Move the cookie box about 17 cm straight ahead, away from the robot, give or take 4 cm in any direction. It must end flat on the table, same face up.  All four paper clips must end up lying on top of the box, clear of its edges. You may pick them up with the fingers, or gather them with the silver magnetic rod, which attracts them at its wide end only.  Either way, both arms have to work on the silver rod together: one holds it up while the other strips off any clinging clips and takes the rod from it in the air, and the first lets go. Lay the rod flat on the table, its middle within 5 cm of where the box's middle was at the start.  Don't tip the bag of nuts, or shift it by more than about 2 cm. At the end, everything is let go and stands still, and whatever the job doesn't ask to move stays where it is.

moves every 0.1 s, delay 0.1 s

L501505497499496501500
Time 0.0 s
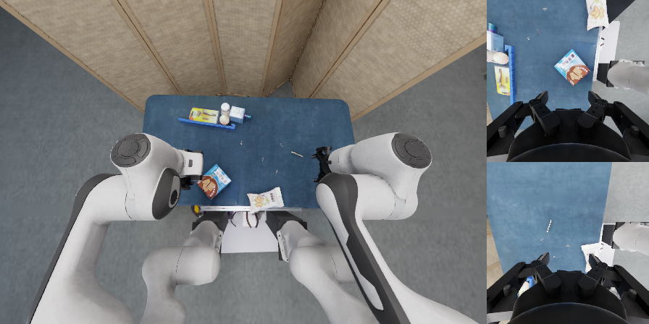C580 R575642272498600503498503400085e576560151 L450644268499600499501499400085e451560151

L501510494498492502500
L502523486495483505500
L503531481494476507500
L505539477492472508500
L506540478492470509500
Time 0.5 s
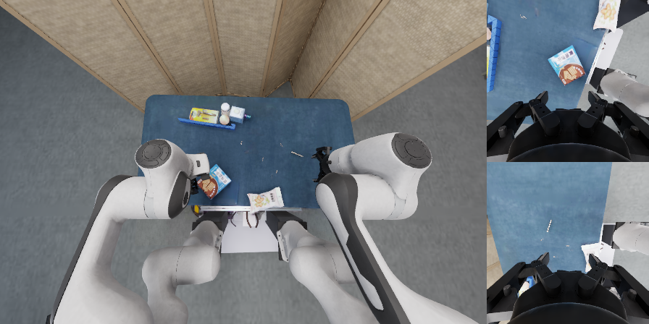C580 R575642272498600503498503400085e576560151 L451656260492599488536492407085e455559153

L505540477492469509500
L506540478492469509500
L506540476492469508500
L506541477492469508500
L506542478492469508500
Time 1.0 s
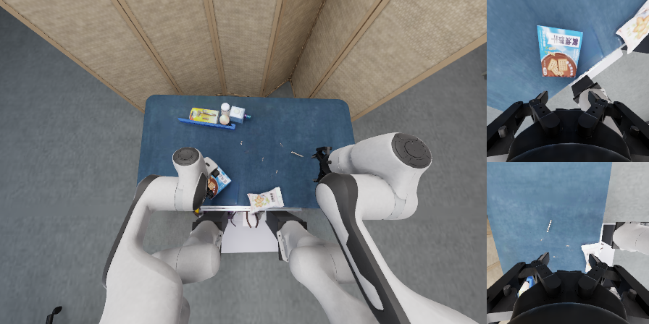C580 R575642272498600503498503400085e576560151 L454677247490594467583490445085e460556166

L505542479492469509500
L504539483492472508500
L503537487493474507500
L503530492495480505500
L502526494497486504500
